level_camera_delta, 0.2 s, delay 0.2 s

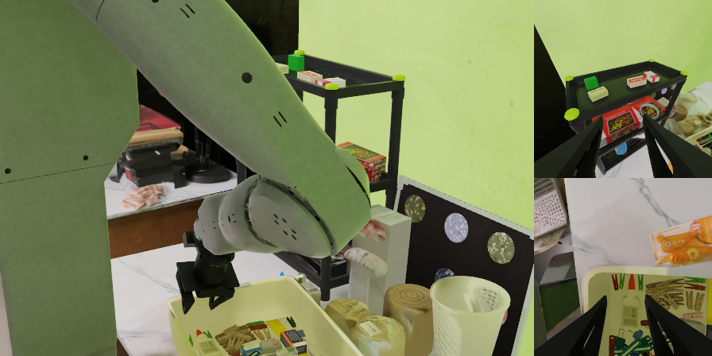R -128 655 1125, -25 91 32, 91 12 39, 50. L -119 226 1521, 98 18 4, 4 1 -100, 50. Camera 743, 0 34 94, 100 0 0

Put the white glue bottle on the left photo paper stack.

R500500500500500500499 L399562451499536503501
